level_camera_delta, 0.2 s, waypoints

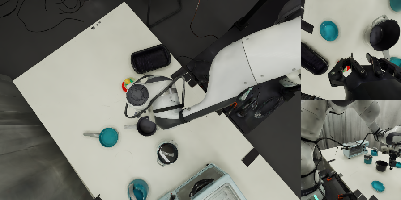R -42 752 75, 0 100 1, -39 1 -92, 53. Camera 869, 0 99 14, 100 0 0

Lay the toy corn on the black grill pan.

R457514568499504499501
